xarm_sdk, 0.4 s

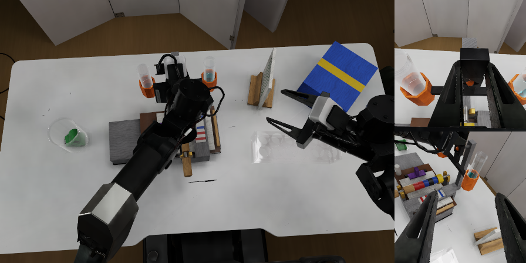R 376 -148 330, 57 78 -25, 82 -53 22, 56. L 514 54 251, 93 4 -36, 5 -100 1, 26. Camera 159 29 895, 30 -2 -95, -6 -100 0
right.set_servo_cartesian([376.4, -148.5, 329.9, 138.8, -70.5, 96.8])
right.set_gripper_position(504)
left.set_servo_cartesian([513.8, 53.8, 250.8, 177.9, -68.8, 4.8])
left.set_gripper_position(234)

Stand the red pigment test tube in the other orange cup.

right.set_servo_cartesian([376.3, -148.2, 329.9, 138.8, -70.5, 96.8])
right.set_gripper_position(508)
left.set_servo_cartesian([530.0, 55.3, 245.2, 178.4, -68.8, 4.4])
left.set_gripper_position(0)
